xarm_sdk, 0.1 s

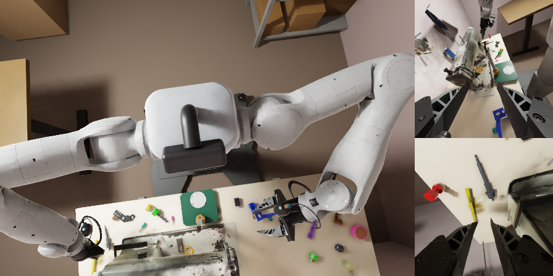R 353 -453 76, 49 -3 -87, 21 97 8, 32. L 281 154 260, 25 -75 -61, -92 1 -40, 59. Camera 113 18 1047, -16 2 -99, 14 99 0
right.set_servo_cartesian([352.5, -453.1, 75.7, 174.6, 29.1, 165.0])
right.set_gripper_position(331)
left.set_servo_cartesian([280.8, 153.7, 259.8, -146.8, -43.4, -115.1])
left.set_gripper_position(612)

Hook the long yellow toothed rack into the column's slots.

right.set_servo_cartesian([360.9, -485.3, 47.7, 177.4, 29.8, 168.9])
right.set_gripper_position(329)
left.set_servo_cartesian([280.8, 153.7, 259.9, -146.8, -43.5, -115.1])
left.set_gripper_position(619)
